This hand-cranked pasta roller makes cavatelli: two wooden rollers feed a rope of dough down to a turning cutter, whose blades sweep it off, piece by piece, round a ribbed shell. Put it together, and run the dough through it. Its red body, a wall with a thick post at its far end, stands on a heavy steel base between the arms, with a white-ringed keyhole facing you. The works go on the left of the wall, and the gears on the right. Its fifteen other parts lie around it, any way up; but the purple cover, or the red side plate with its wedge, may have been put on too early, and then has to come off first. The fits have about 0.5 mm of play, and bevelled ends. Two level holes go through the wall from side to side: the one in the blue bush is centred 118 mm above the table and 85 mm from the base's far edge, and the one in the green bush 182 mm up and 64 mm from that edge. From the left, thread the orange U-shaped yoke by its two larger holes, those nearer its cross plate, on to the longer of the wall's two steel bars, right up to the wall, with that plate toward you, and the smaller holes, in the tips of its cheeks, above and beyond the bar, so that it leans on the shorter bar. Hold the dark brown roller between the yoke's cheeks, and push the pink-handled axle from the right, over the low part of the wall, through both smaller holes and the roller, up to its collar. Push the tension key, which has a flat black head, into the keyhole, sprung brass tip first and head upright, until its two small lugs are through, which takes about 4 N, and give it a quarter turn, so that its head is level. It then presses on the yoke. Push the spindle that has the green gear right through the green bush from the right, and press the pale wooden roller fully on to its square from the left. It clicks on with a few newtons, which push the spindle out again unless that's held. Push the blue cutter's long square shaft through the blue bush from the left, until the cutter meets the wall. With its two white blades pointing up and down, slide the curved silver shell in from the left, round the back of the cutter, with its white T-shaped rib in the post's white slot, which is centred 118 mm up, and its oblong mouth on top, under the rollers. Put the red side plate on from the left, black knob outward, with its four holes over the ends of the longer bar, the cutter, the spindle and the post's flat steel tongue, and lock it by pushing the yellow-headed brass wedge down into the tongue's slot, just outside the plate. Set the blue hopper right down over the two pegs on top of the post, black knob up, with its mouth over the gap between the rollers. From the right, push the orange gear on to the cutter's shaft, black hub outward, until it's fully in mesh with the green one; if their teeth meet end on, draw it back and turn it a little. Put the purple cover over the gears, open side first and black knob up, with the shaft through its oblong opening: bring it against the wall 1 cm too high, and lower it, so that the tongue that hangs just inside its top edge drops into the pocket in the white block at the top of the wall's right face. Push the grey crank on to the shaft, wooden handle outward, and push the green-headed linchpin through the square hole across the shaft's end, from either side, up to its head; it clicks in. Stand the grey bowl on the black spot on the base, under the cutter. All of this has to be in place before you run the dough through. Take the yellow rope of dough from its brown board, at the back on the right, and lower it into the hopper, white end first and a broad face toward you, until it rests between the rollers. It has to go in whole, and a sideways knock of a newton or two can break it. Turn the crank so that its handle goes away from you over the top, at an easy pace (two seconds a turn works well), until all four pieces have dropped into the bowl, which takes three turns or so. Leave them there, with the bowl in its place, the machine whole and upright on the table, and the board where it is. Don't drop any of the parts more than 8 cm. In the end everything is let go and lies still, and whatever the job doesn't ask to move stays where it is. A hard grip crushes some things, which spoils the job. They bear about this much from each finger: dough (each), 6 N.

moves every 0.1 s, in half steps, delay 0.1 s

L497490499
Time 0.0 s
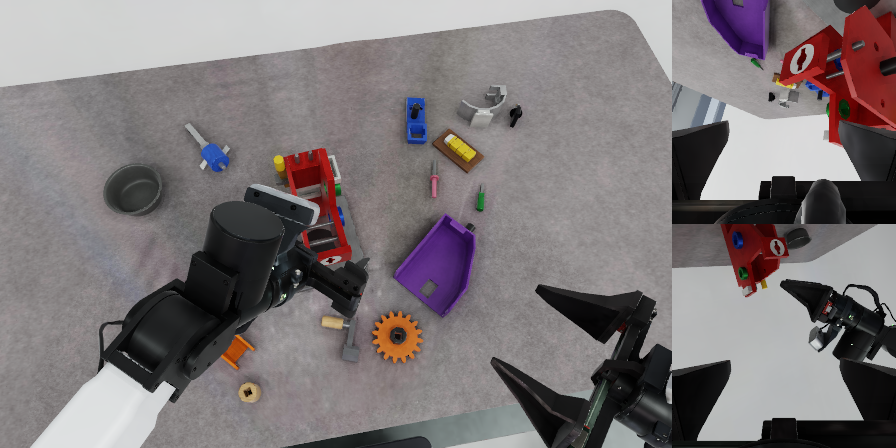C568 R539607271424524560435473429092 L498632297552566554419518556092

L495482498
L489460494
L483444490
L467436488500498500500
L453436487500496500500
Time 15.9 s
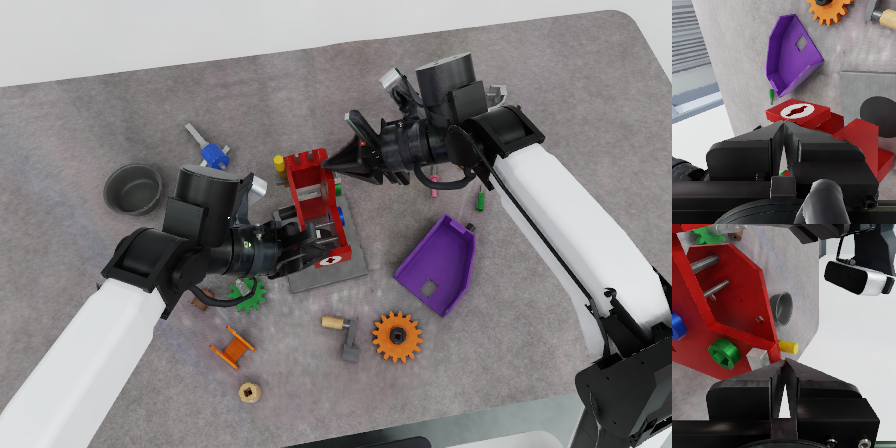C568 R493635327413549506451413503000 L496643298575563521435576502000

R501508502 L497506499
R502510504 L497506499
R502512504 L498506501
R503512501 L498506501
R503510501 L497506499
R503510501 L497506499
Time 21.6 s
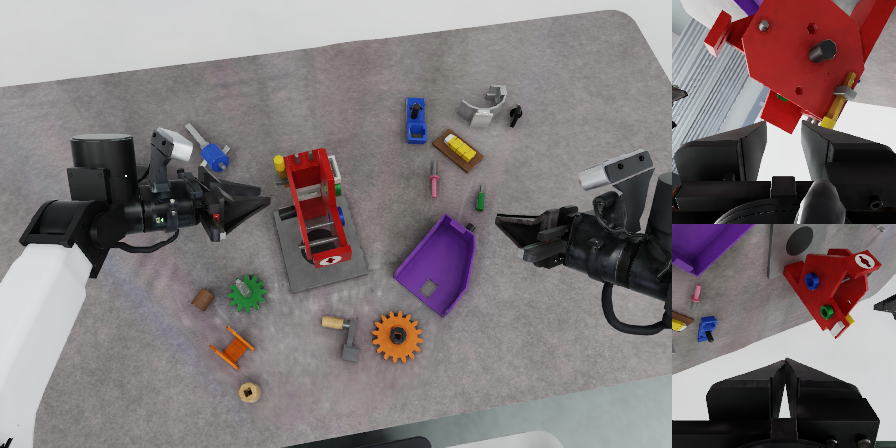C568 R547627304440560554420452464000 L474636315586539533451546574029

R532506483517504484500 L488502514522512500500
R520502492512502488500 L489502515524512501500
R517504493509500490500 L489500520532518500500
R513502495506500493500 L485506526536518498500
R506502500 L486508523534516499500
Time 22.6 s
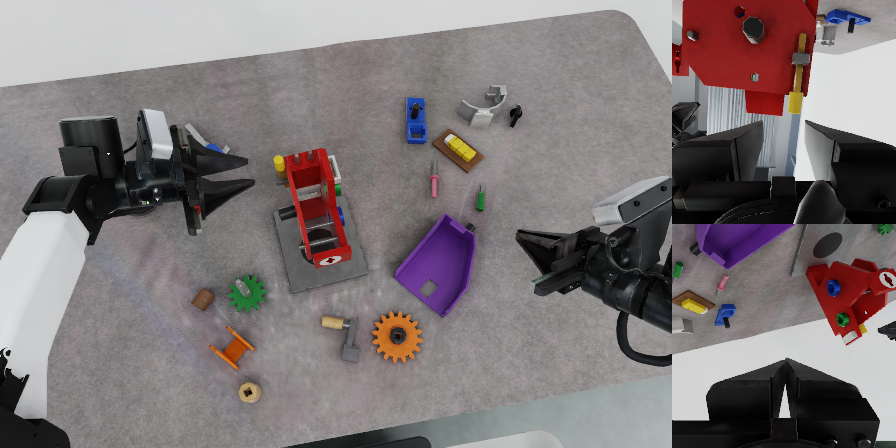C568 R553628300447559561415466460000 L468637325593525529468509594033

L499506507508506499500
L498508505508506499500
L498508505508506499500
L499508503504504498500
L500506500
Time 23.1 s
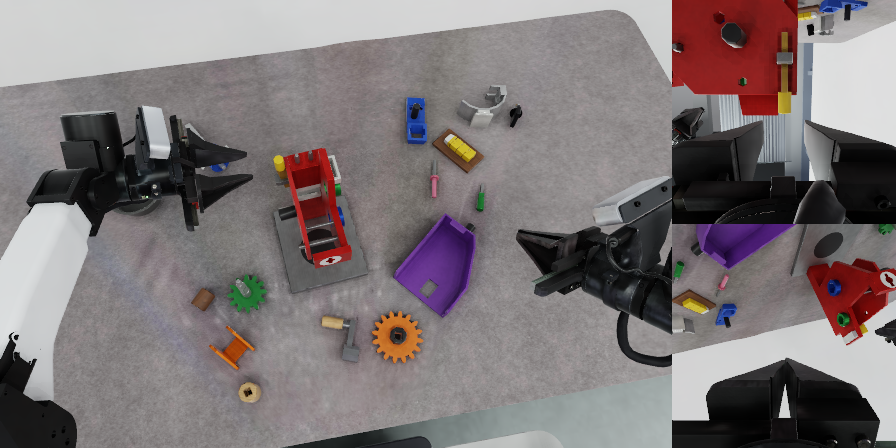C568 R553628300448559561415466460000 L467638327594522527472499596033

L501504497
L503506497
L503506497
L501506497
L501506497
L501506497
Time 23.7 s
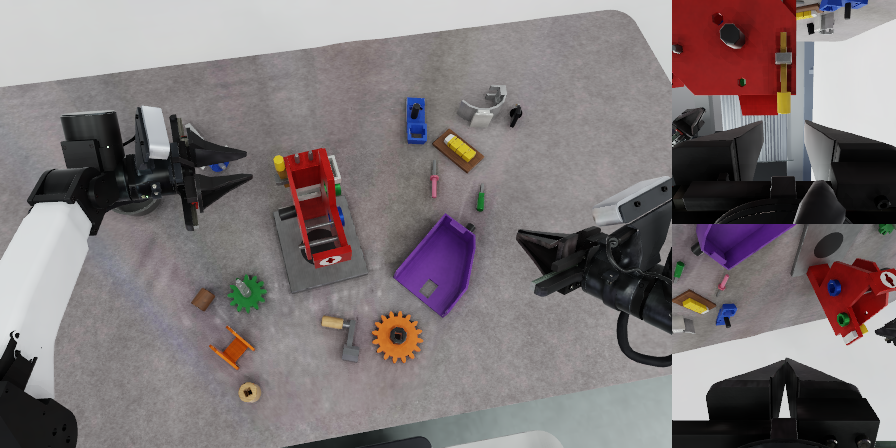C568 R553628300448559561415466460000 L467638327594521527473499596033

hold
hold
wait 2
L507502501
L512504504
L525506509
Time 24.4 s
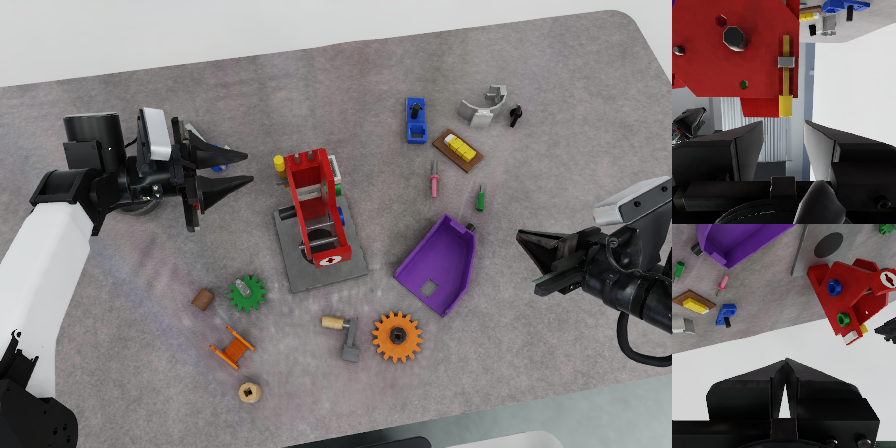C568 R553628300448559561415466460000 L468639327594521526473500596033

L531508511
L524506510
L517506510
L514506512
L515506511
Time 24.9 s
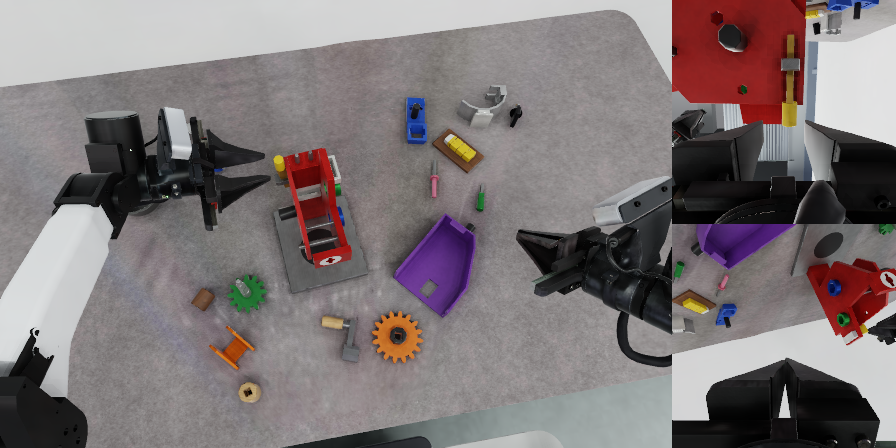C568 R553628300448559561415466460000 L474640328595521525474501597033

L513506510
L512504508
L513504510
L510504509
L508504508
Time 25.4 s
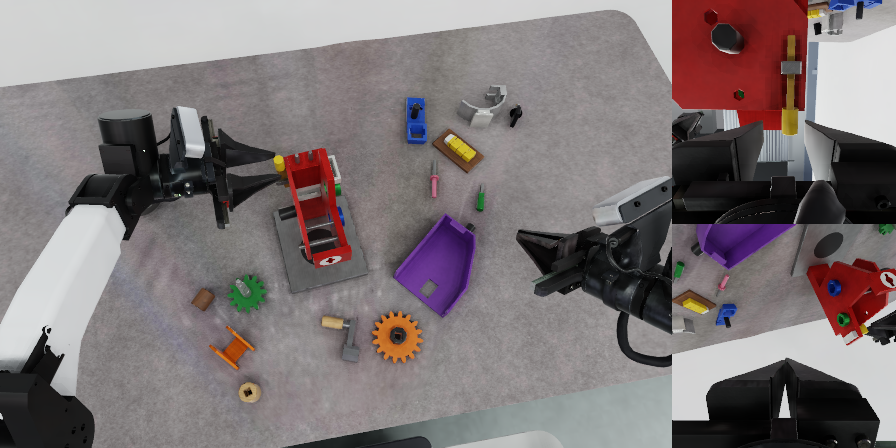C568 R553628300448559561415466460000 L477641329595521525474501597033

L506502508
L503504507
L500504506
L498502505
L498502505
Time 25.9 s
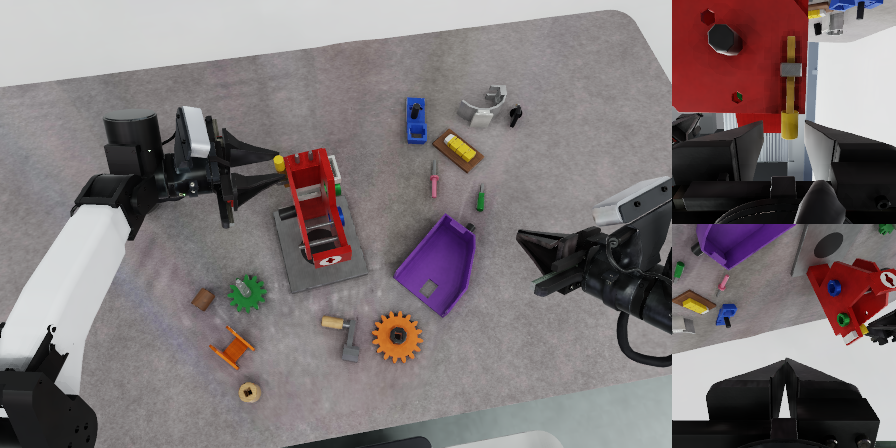C568 R553628300448559561415466460000 L478641329595521525474501597033

L498502505
L500500504
hold
hold
L500500500500500500466
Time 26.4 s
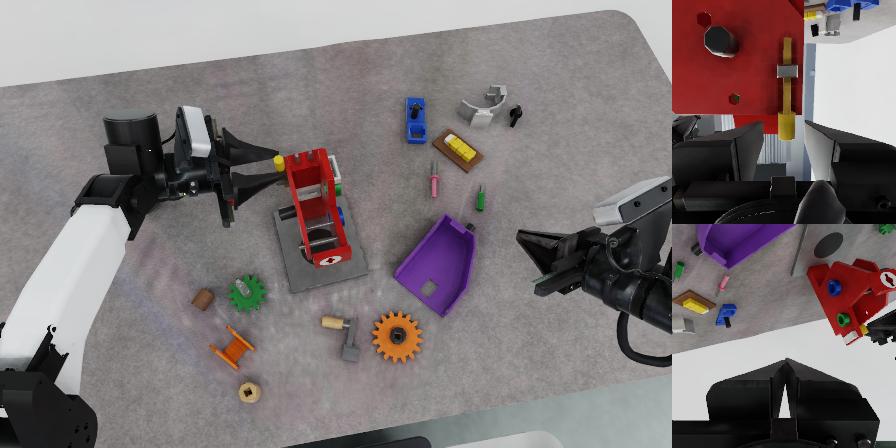C568 R553628300448559561415466460000 L478641330594521526473500596033

L500500500500500500466
L500500500500500500481
L500500500500500500487
L500500500500500500487
L500500500500500500487
L500496500
L500494500
L500492500
L500488500
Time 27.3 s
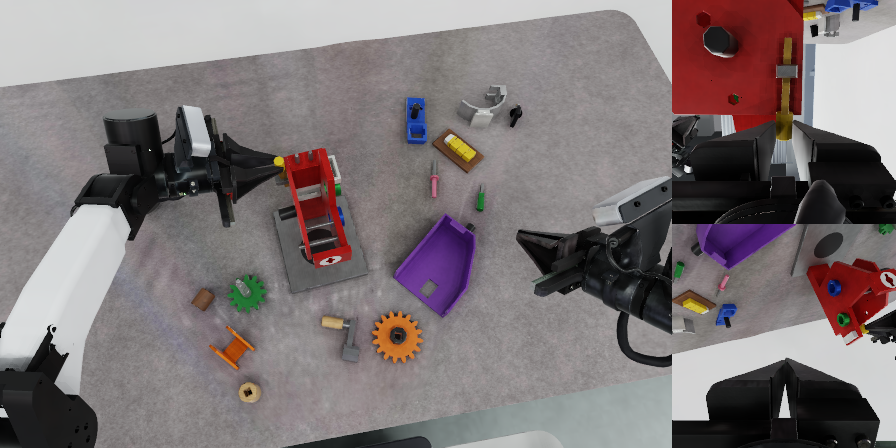C568 R553628300448559561415466460000 L478641330594522526473500596014

L500490500
L500490500
L502490499
L501490497
L499490498
L500490500
L502490499
L501492497
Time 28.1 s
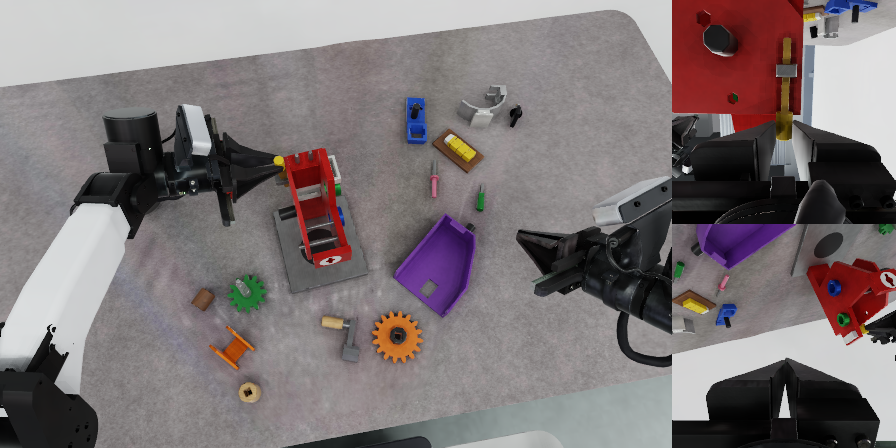C568 R553628300448559561415466460000 L478641330594522527472501596014

L501496497
L501496497
hold
L501498497
L499494498
L499488498
L499484498
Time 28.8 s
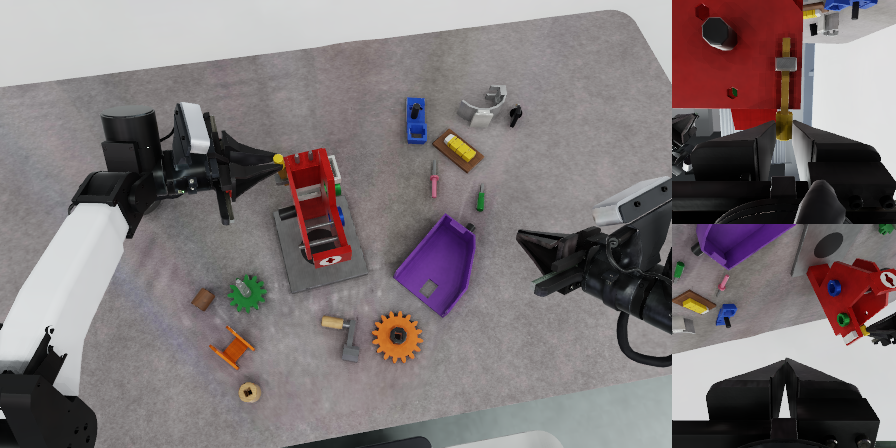C568 R553628300448559561415466460000 L478640330594522527473500596014

L499482498
L499480498
L499480498
L497482499
L496482500
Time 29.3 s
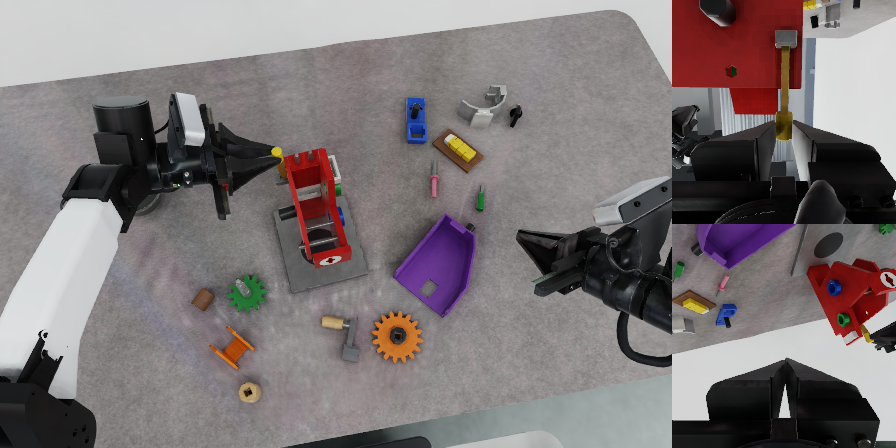C568 R553628300448559561415466460000 L478635330594521526473500596013

L493484499
L486484497
L477484497
L474482495
L475482493
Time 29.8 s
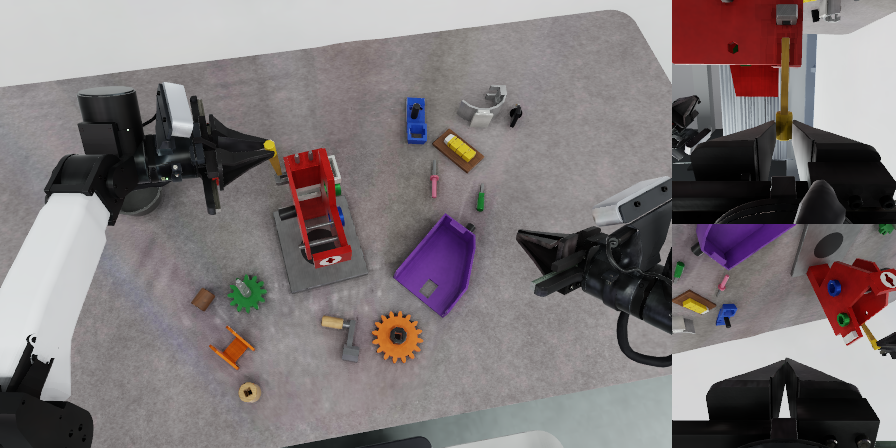C568 R553628300448559561415466460000 L475630329594521526473500596013

L482488494
L486494497
L491500499
L496502500
L496504502
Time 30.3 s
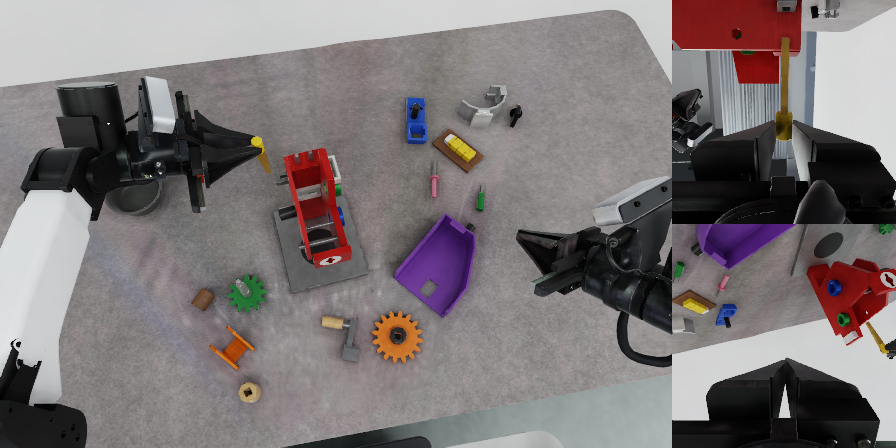C568 R553628300448559561415466460000 L472627328594521526473500596013

L496504502
L496504502
L498506501
L496504502
L499504503
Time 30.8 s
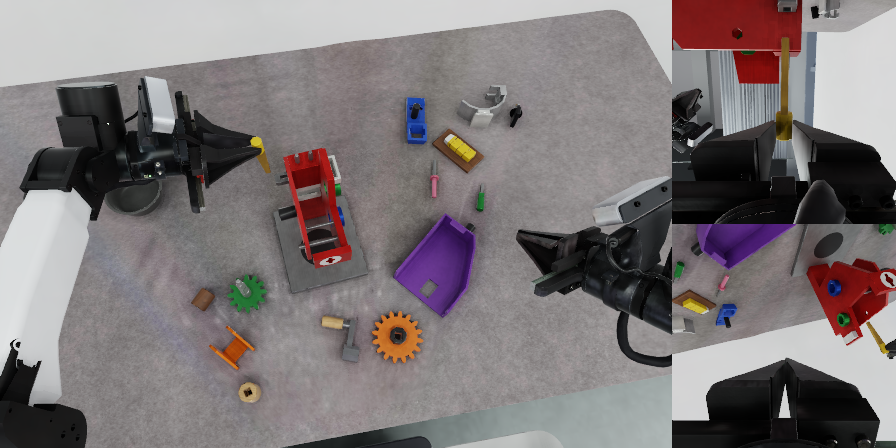C568 R553628300448559561415466460000 L472627328594521526473500596013

L499504503
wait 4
L499502498497498503490
L498506494494494507490
L494514490489488515490
L491518484485482521490
L488526477482480525490
L483534475479478528490
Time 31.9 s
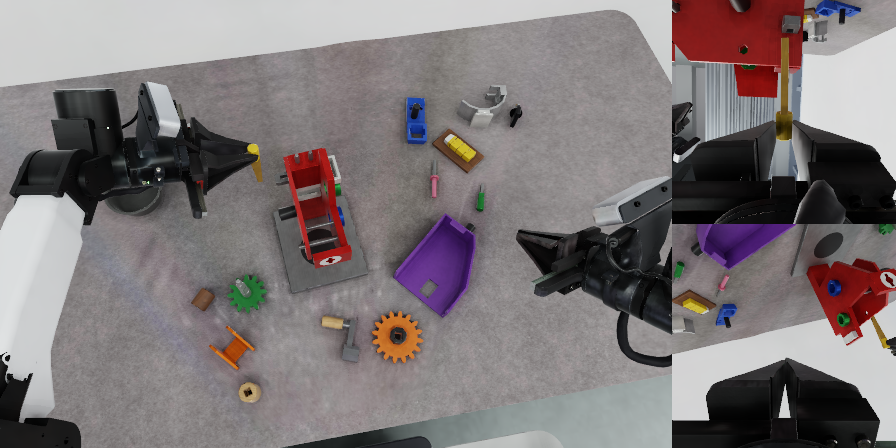C568 R553628300448559561415466460000 L471630326589533532464504593013

L477544475477478529490
L474550474475478530490
L470554474475480530490
L467554473475480530490
L464556471474482530490
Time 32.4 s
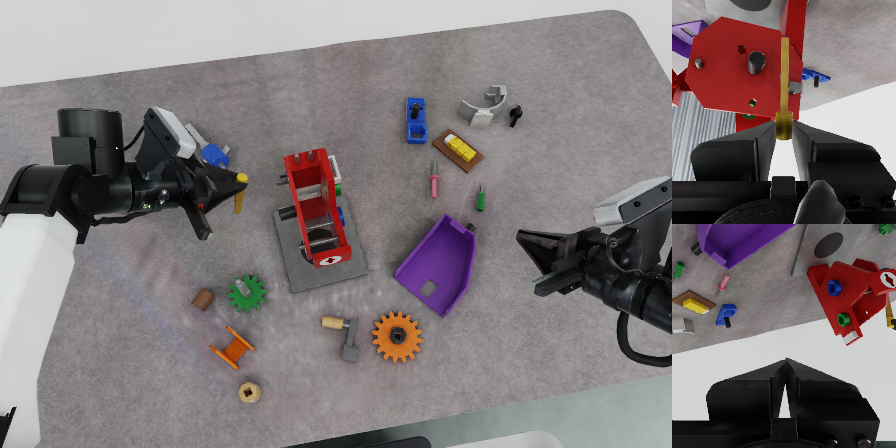C568 R553628300448559561415466460000 L464640321571559538448509585013

L462558470474482530490
L458560467474484530490
L456560466474484530490
L473536477484490520490
L470536475484492520490
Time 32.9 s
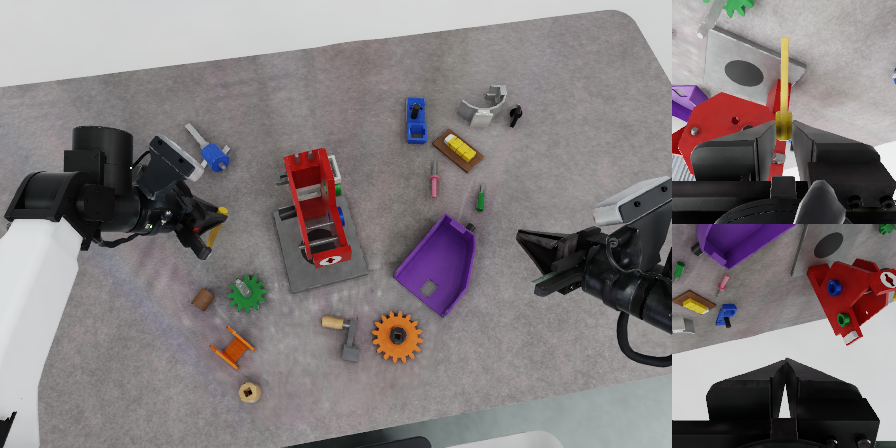C568 R553628300448559561415466460000 L455654314550581531435511575013

L464544471481490523490
L470536475484492518490
L465538473482492520490
L457546470480490524490
L465538473482492520490
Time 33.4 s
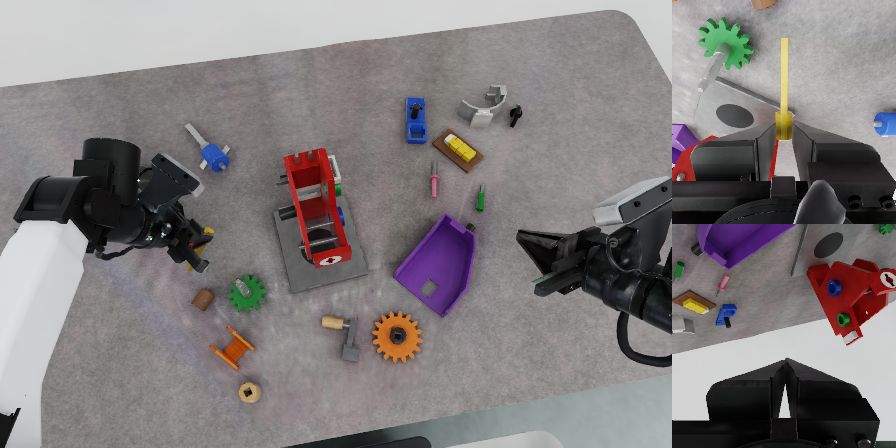C568 R553628300448559561415466460000 L448662309534591523429508570013

L464538471480492519490
L456542466480492524490
L462536470482494518490
L459534469481494521490
L454540463478492524490
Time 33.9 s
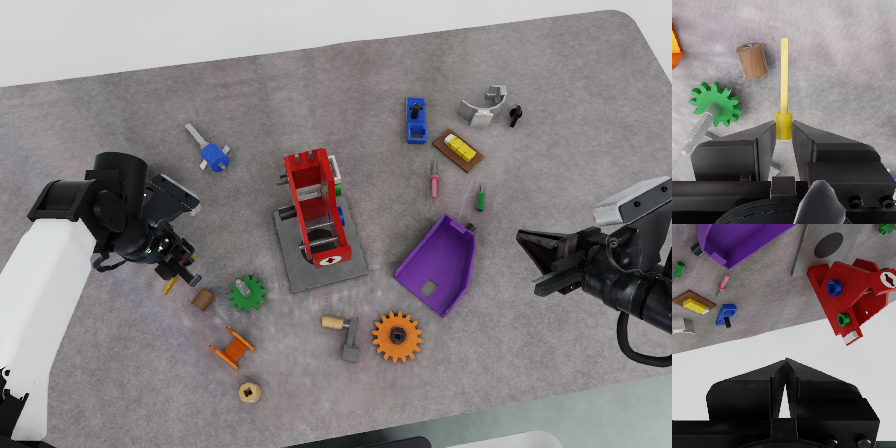C568 R553628300448559561415466460000 L439671303517598511425506566013

L460534467481494521490
L457532464480494519490
L453534461479494522490
L459530465480494519490
L465528469482496518490
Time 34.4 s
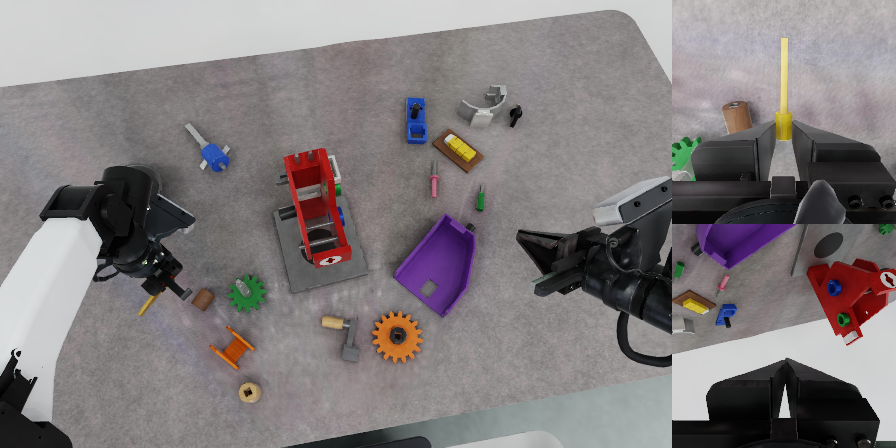C568 R553628300448559561415466460000 L429679296500600496422502562013

L469528472485498515490
L471528471485498515490
L481516480490498508490
L490516487493498505490
L495520487495498504490
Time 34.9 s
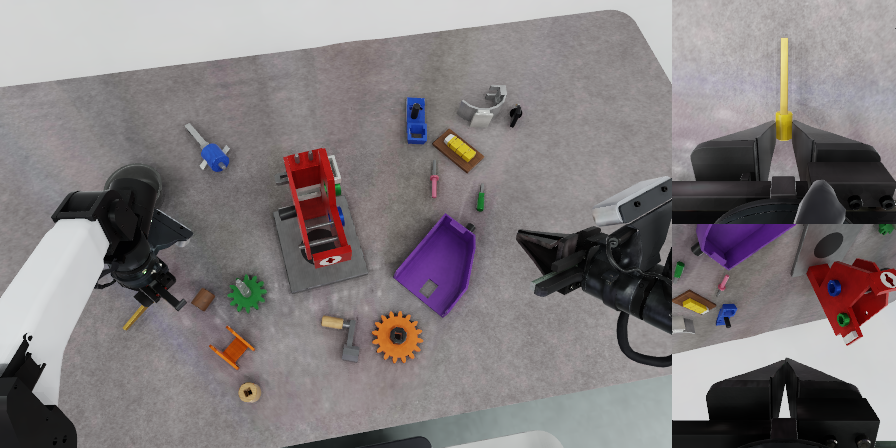C568 R553628300448559561415466460000 L423684292490599487421500561013

L494522490495498504490
L494518492
L497516493
L498516494
L498516496
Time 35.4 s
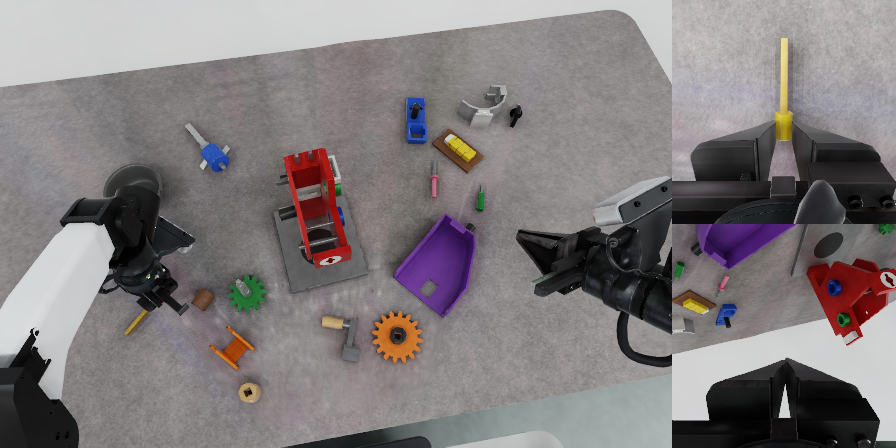C568 R553628300448559561415466460000 L423688291489598486421500561013

L498512494
L498510494
L498506494
L500506496
L500506496
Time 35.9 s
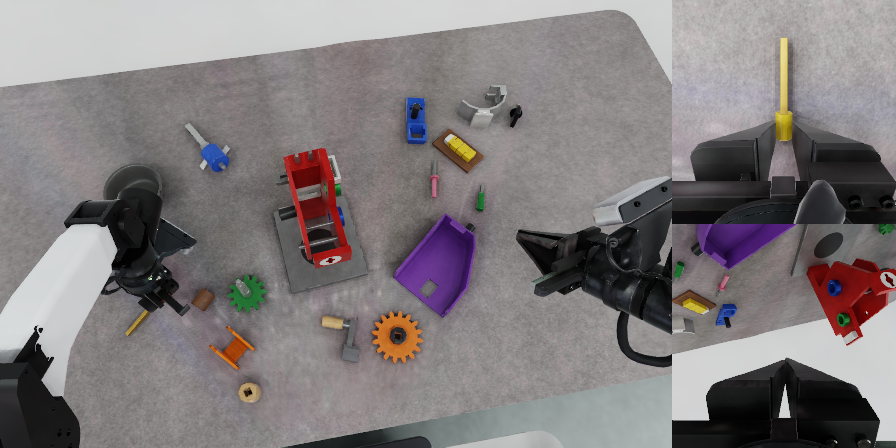C568 R553628300448559561415466460000 L422690291488598485421499561014

L500506494
L500506494
L500504496
L501502497
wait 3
L501502497499500498514
L502502499499500498514
L502500499500500500510
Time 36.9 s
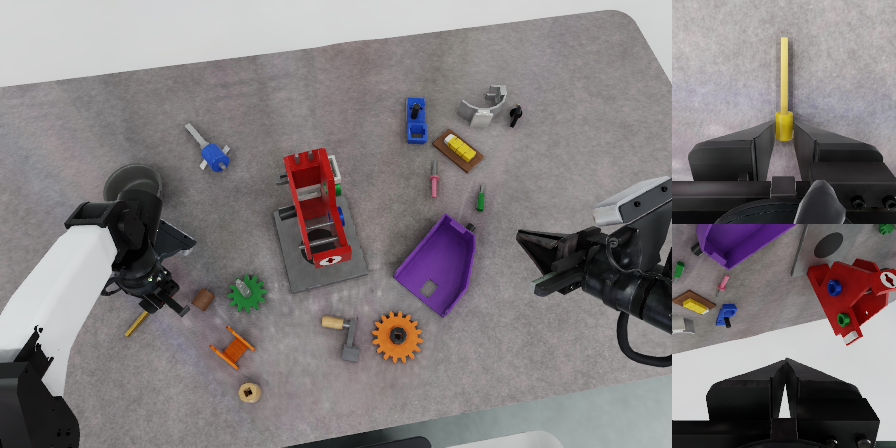C568 R553628300448559561415466460000 L422691291488598485420500560020

hold
L499496503
hold
L498494501
L498490501
L502478504
L504468505
L506458504
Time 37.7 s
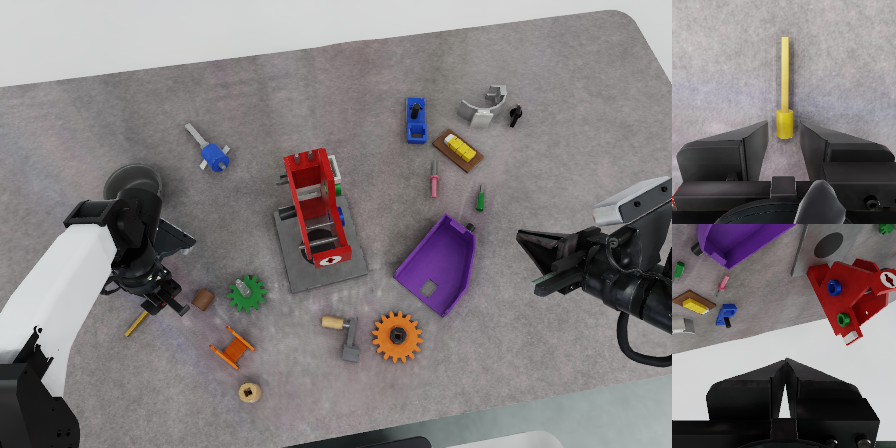C568 R553628300448559561415466460000 L422689291488598485420499561026

L505452502
L504458500
L504468498
L501484497
L501494497
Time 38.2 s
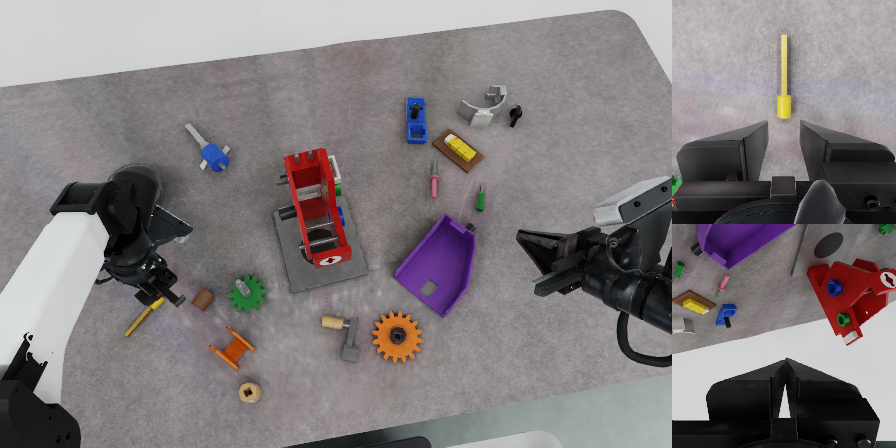C568 R553628300448559561415466460000 L423680292488598485421499561026

hold
hold
hold
hold
hold
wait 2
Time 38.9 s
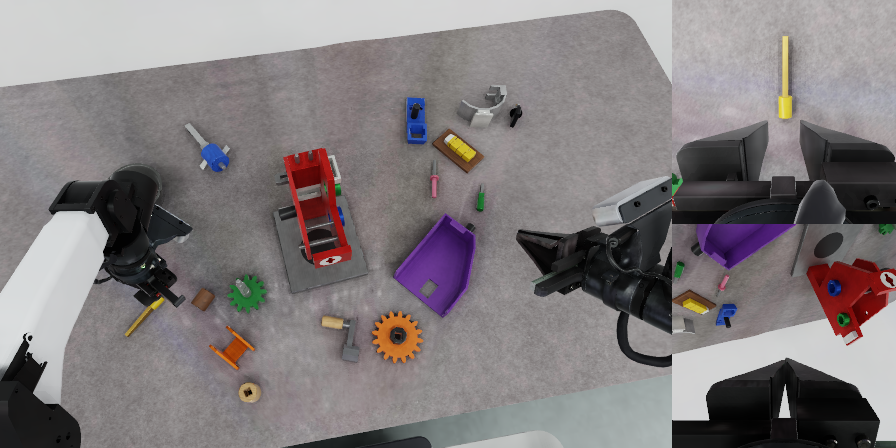C568 R553628300448559561415466460000 L423680292488598485420500561026

L508496503502502495500
L516494506505504491500
L534488514510508483500
L548484521516514476500
L558482524521518472500
L560480525522520469500
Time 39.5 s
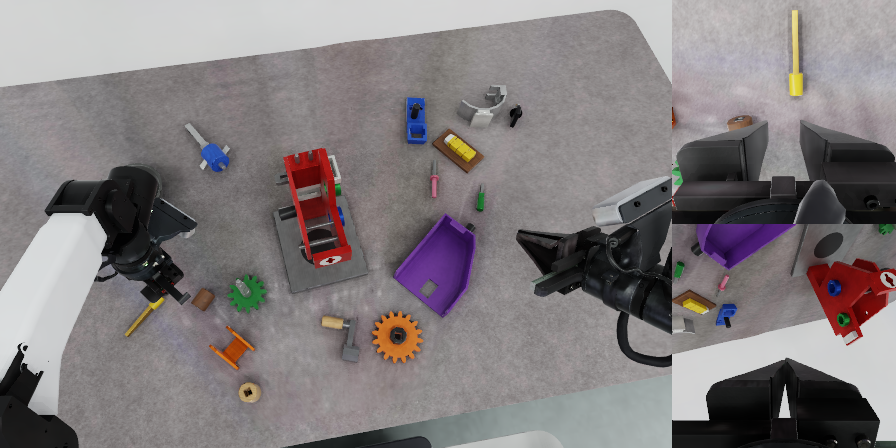C568 R553628300448559561415466460000 L430677295498600492424503565026

L563478526521520467500
L565478525521520467500
L565476525521520467507
L565474525523520467507
L563472526523520467507
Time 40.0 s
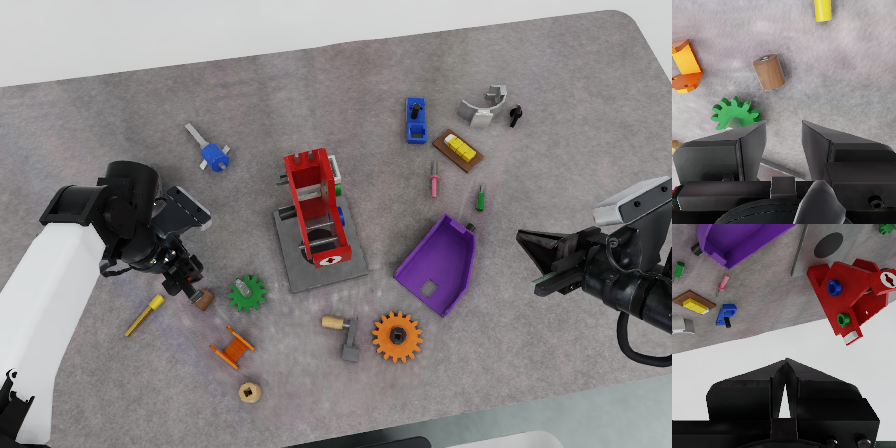C568 R553628300448559561415466460000 L445671300525597508436510577032

L561470527523520467500
L560468525523520467500
L558468526523522467500
L556468526523522467505
L554466525523520467500
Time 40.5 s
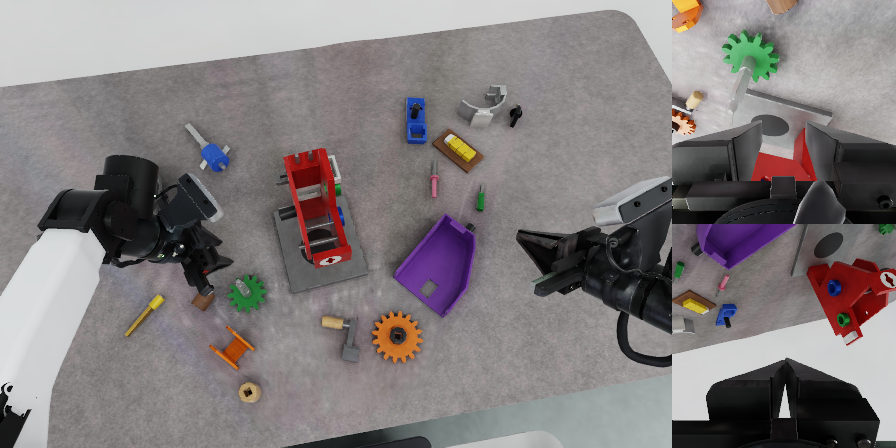C568 R553628300448559561415466460000 L456665305547587517449511586037

L548466528525520466500
L546466528525520466500
L540468529523518467500
L536470529523518467500
L527470530523516467500
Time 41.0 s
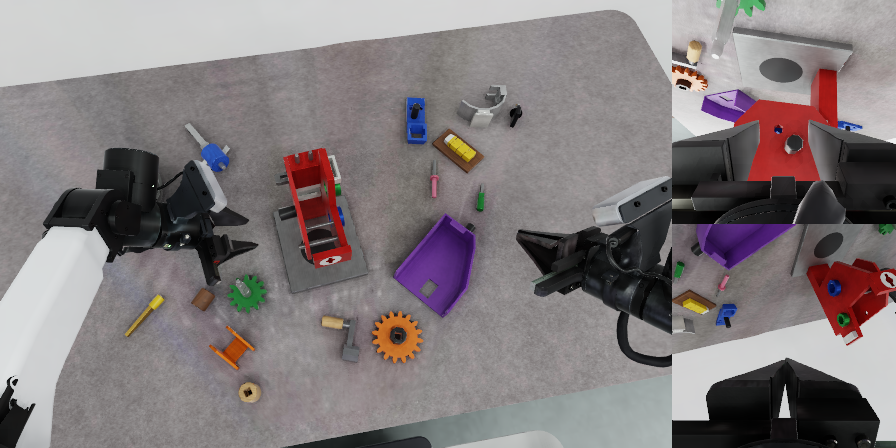C568 R553628300448559561415466460000 L466658310570568522464507593040

L523470529524516468500
L516476522520512476500
L511482515515510483500
L506490508509506490500
L502498504504504494500
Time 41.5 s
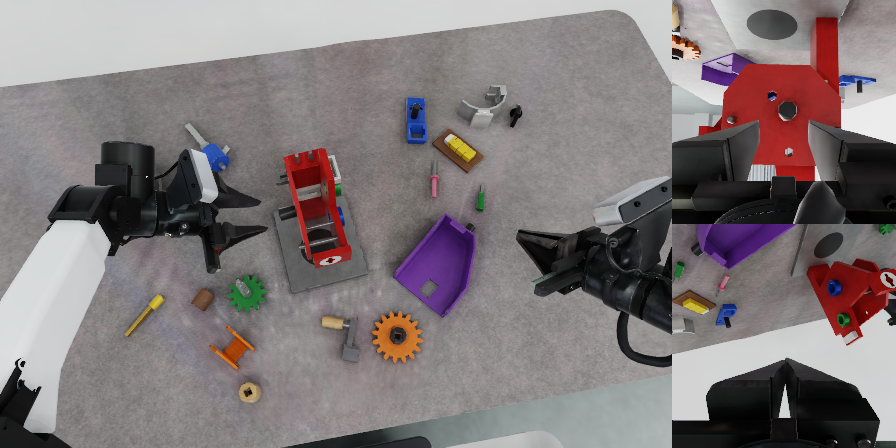C568 R553628300448559561415466460000 L470653315582552523473501596040

L502498504
hold
L499498503
L499496503
hold
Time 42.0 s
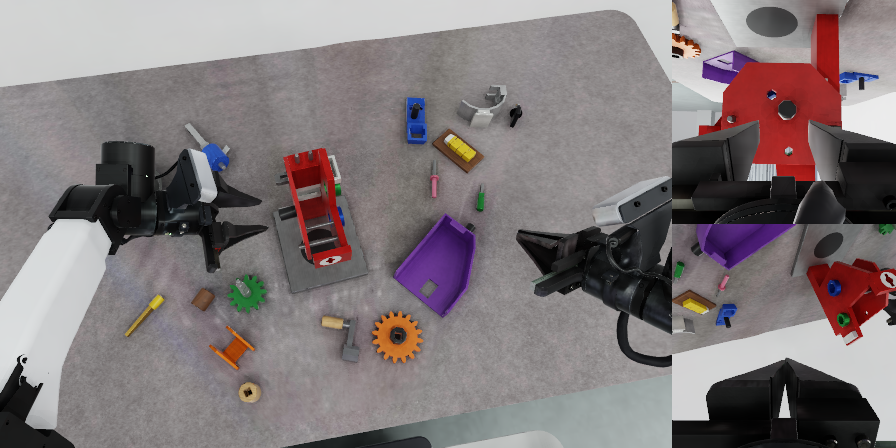C568 R553628300448559561415466460000 L471653315583550522474501596040

hold
hold
hold
L505502502
L510506504
L522514506
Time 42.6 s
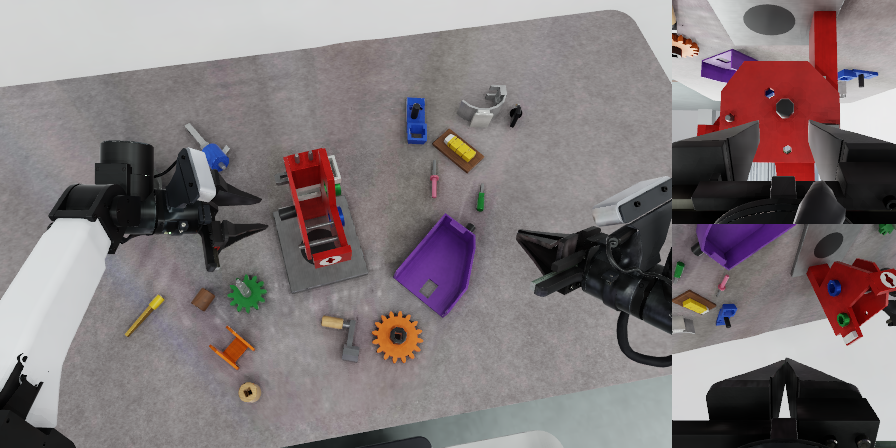C568 R553628300448559561415466460000 L471653316584549523474499597040

L528520506
L523518503
L518516506
L513516505
L515518505
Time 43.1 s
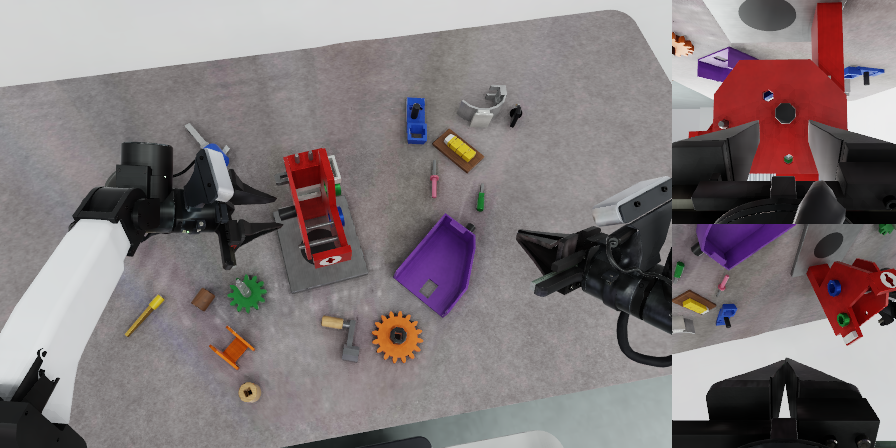C568 R553628300448559561415466460000 L476655317585548522475499597040

L510516502
L510514502
L510514502
L510514502
L507514501
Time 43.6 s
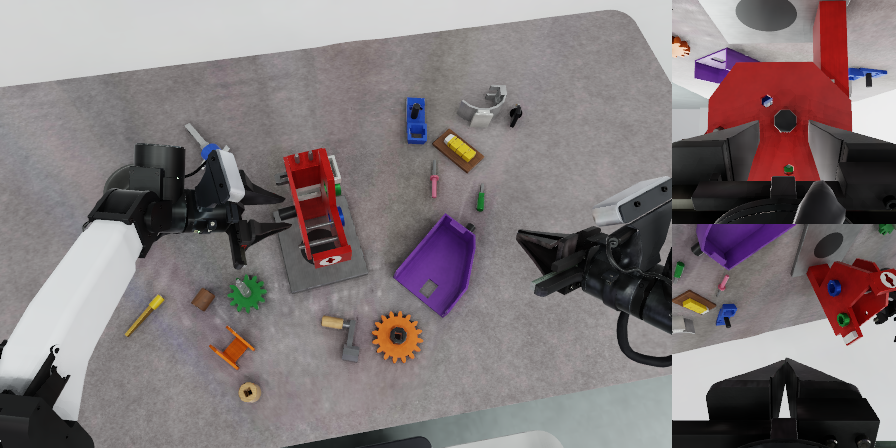C568 R553628300448559561415466460000 L479657318585548522475499597040

L505512502
L503510501
L500510500
L498508501
L498508501
L498508501
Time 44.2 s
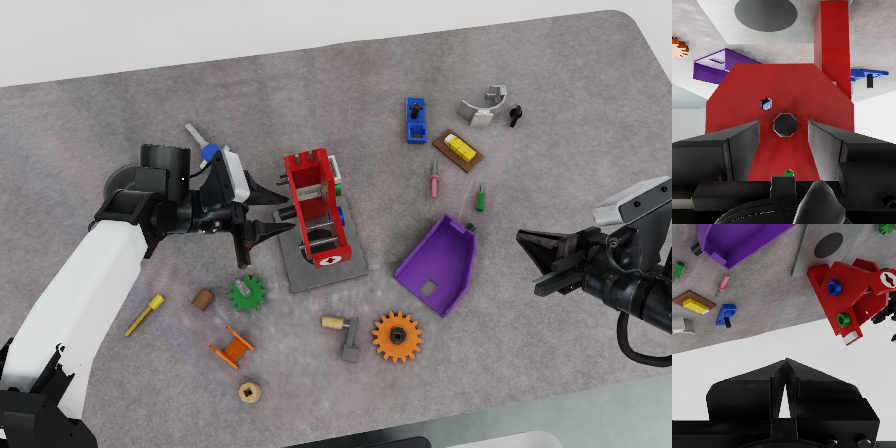C568 R553628300448559561415466460000 L480658318584549522475499597040

L500506500
L499504498
hold
hold
L500500500500500500460
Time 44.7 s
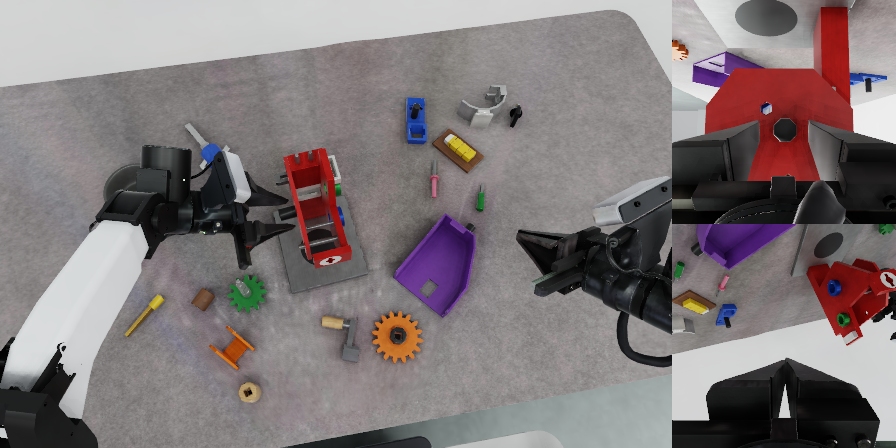C568 R553628300448559561415466460000 L480659318584550522474500597040

L500500500500500500460
L500500500500500500475
L501500497500500500483
L501500497500500500483
L502500499500500500483
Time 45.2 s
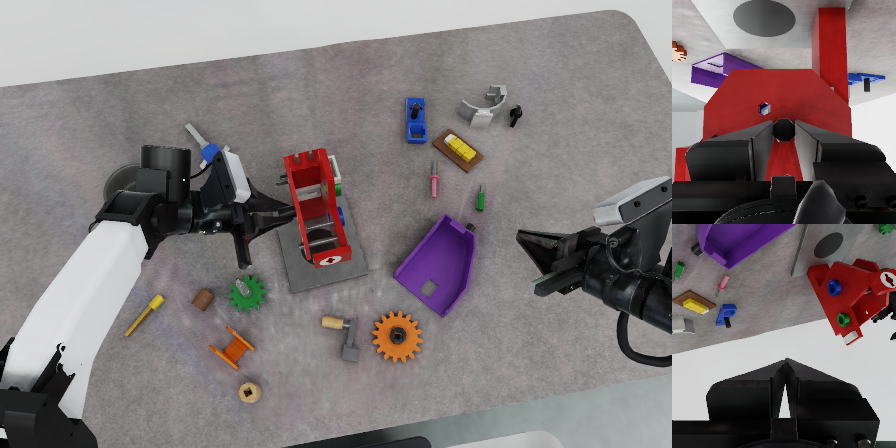C568 R553628300448559561415466460000 L480659318584550523474499597018

L499500498
L497500497
L494500496
L490500496
L488500496
L490500496
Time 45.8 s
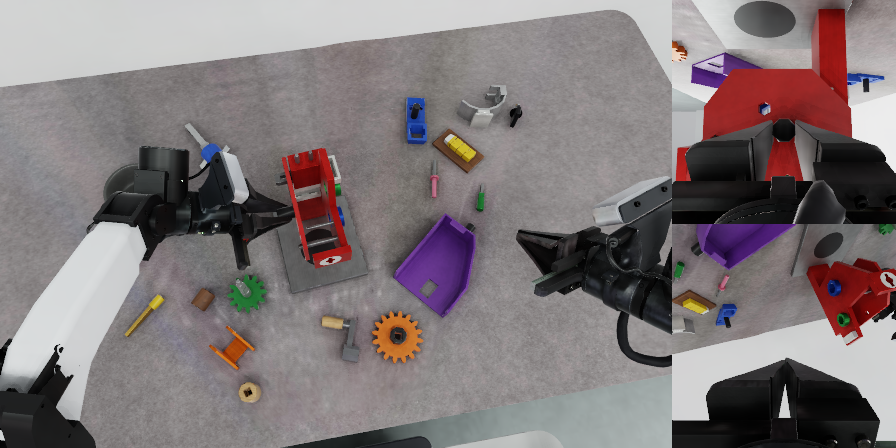C568 R553628300448559561415466460000 L479659318584550523474499596018

L492500497
L495500498
hold
hold
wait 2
L497500499
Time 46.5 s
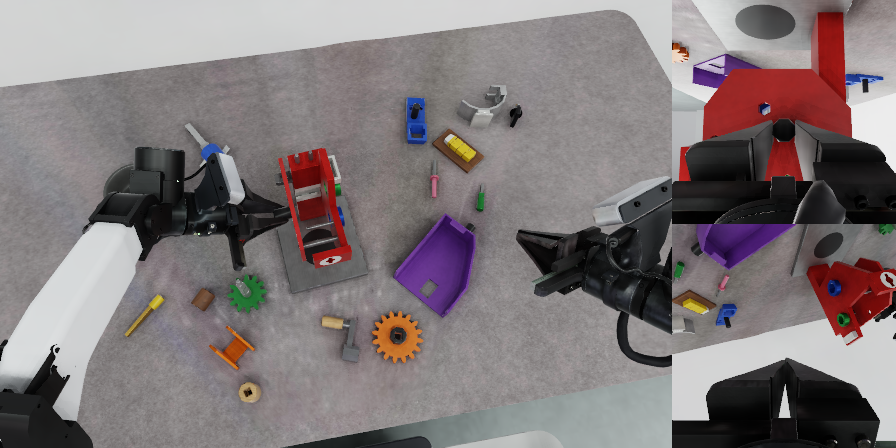C568 R553628300448559561415466460000 L478659318584550523474499596018

L495500498
L490500498
L488500496
L485500495
L482498494
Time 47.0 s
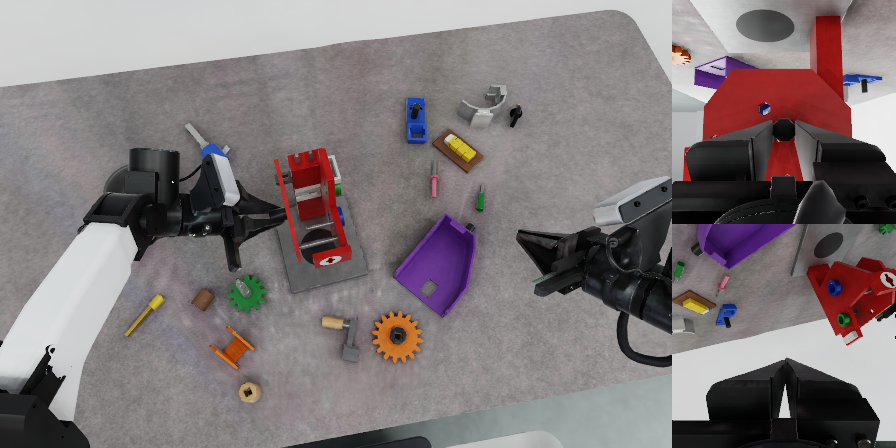C568 R553628300448559561415466460000 L476659317584550523474499597018

L480498493
L480500493
L486496497
L489490500
L489488500
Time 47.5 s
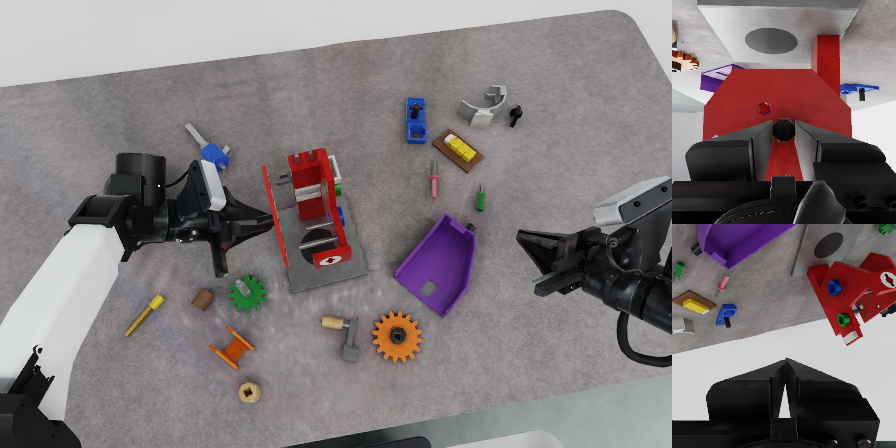C568 R553628300448559561415466460000 L471660315583551522473501596018

L489486500
L494486500
L496486500505502496490
L496486500504502494490
L498486501504502494490
